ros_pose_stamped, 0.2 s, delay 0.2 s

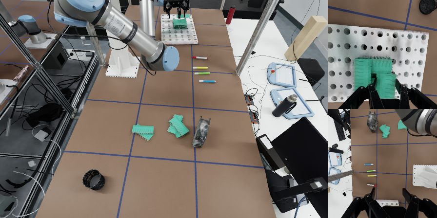R 431 -88 491, 12 5 -99, -99 1 -12, 87. L 462 705 120, 10 8 -99, -12 99 7, 60. Camera 419 -1140 1004, -3 57 -82, 100 7 1
right_pose: {position: {x: 0.4313, y: -0.0883, z: 0.4909}, orientation: {x: -0.704, y: 0.707, z: -0.025, w: 0.063}}
right_gripper: {position: 0.0871}
left_pose: {position: {x: 0.4618, y: 0.7051, z: 0.1204}, orientation: {x: -0.056, y: 0.996, z: 0.039, w: 0.052}}
left_gripper: {position: 0.0598}

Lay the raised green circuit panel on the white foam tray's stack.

right_pose: {position: {x: 0.4452, y: -0.1026, z: 0.4443}, orientation: {x: -0.741, y: 0.669, z: -0.027, w: 0.051}}
right_gripper: {position: 0.0874}
left_pose: {position: {x: 0.4622, y: 0.7046, z: 0.1210}, orientation: {x: -0.056, y: 0.996, z: 0.039, w: 0.053}}
left_gripper: {position: 0.0258}
